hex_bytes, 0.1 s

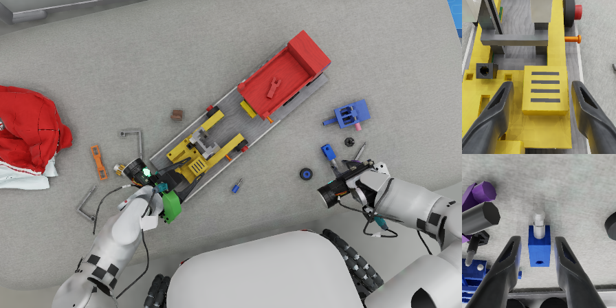R 233 1005 61, -17 93 33, -87 1 -49, 23. L -67 960 56, 68 44 58, 65 0 -76, 38. Camera 1023, 1 100 9, 100 -1 0

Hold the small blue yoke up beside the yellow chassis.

80180080E80080080074D80080080080080080016A
